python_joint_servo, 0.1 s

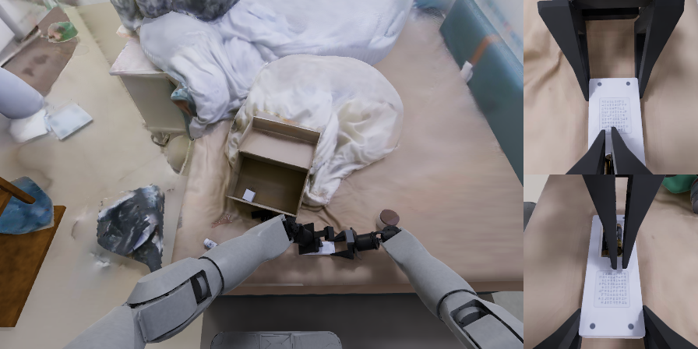R joints -14 -25 30 39 2 37 65, 448 -210 15, 0 85 -53, 100 1 1, 45. L joints 29 10 -74 -50 6 3 35, 454 -159 32, -2 -68 -73, -100 4 -1, 5. Torso joints -351. Base. Camera 161 61 976, 54 -1 -84, 0 -100 0
right.servo_j([-0.251, -0.428, 0.530, 0.674, 0.034, 0.652, 1.138])
right.gripper.move(0.045)
left.servo_j([0.513, 0.174, -1.289, -0.868, 0.112, 0.050, 0.613])
left.gripper.move(0.005)
torso.move(-0.351)
base.move(0.000, 0.000, 0.000)

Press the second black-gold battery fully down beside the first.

right.gripper.move(0.032)
left.servo_j([0.512, 0.173, -1.291, -0.861, 0.109, 0.054, 0.613])
left.gripper.move(0.004)
